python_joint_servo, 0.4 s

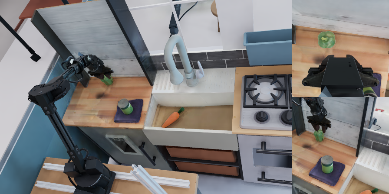R joints 17 23 7 -1 41 7, 394 112 241, 30 7 -95, 18 -98 -1, 25. Camera -168 -511 988, 48 42 -77, 28 -90 -33
arm.servo_j([0.293, 0.400, 0.119, -0.012, 0.717, 0.124])
arm.gripper.move(0.025)

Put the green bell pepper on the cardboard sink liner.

arm.servo_j([0.380, 0.577, -0.155, -0.070, 0.790, 0.238])
arm.gripper.move(0.024)
